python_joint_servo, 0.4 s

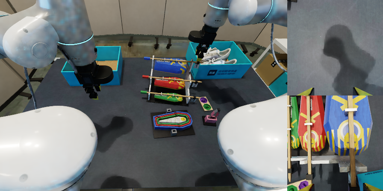R joints -118 74 -6 93 -62 16 24, 794 -306 259, 1 6 -100, 99 -16 -1, 59. L joints 114 103 -6 136 68 7 -33, 514 237 273, 0 0 -100, -100 1 0, 48. Camera 141 35 736, 61 -2 -79, -3 -100 0
right.servo_j([-2.067, 1.285, -0.109, 1.621, -1.084, 0.286, 0.424])
right.gripper.move(0.059)
left.servo_j([1.983, 1.800, -0.105, 2.375, 1.187, 0.116, -0.580])
left.gripper.move(0.048)

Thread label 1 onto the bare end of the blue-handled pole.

right.servo_j([-2.144, 1.520, -0.007, 1.826, -1.067, 0.181, 0.438])
right.gripper.move(0.060)
